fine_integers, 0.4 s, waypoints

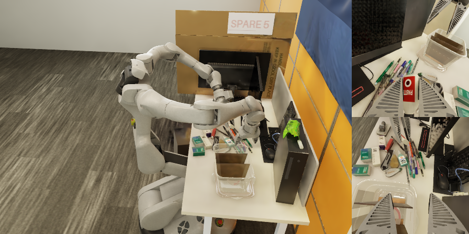R 268 -176 185, 15 40 -90, 98 -15 9, 94. L 288 98 106, 11 -78 -61, -91 -33 26, 38. Base. Camera -365 -1378 1245, 17 81 -56, 98 -20 0
26790,-17562,18511,-21620,-18901,-5677,9411,28777,9796,10608,19921,-12188,7358,3800,0,0,0

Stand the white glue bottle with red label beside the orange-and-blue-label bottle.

26788,-17545,18506,-21597,-18903,-5669,9500,28643,10914,11003,20196,-12581,7025,2792,-1,0,1
